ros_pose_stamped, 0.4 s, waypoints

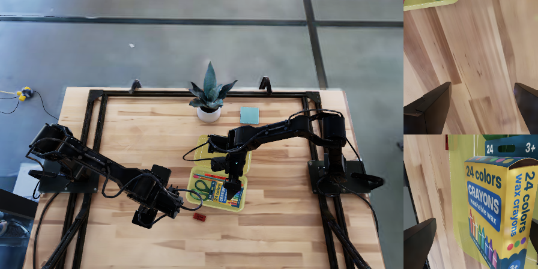R -63 -87 63, -65 14 -75, 73 -15 -66, 79. L -102 165 121, 13 -5 -99, -94 30 -14, 55. Camera -301 26 1046, 42 -1 -91, 0 -100 1
right_pose: {position: {x: -0.0634, y: -0.0873, z: 0.0635}, orientation: {x: -0.726, y: -0.589, z: 0.224, w: 0.277}}
right_gripper: {position: 0.0787}
left_pose: {position: {x: -0.1018, y: 0.1651, z: 0.1212}, orientation: {x: -0.587, y: 0.807, z: -0.057, w: 0.040}}
left_gripper: {position: 0.0552}

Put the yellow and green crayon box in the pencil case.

right_pose: {position: {x: -0.0480, y: -0.0912, z: 0.0636}, orientation: {x: -0.726, y: -0.589, z: 0.224, w: 0.276}}
right_gripper: {position: 0.0798}
left_pose: {position: {x: -0.1015, y: 0.1653, z: 0.1210}, orientation: {x: -0.587, y: 0.807, z: -0.057, w: 0.040}}
left_gripper: {position: 0.0549}
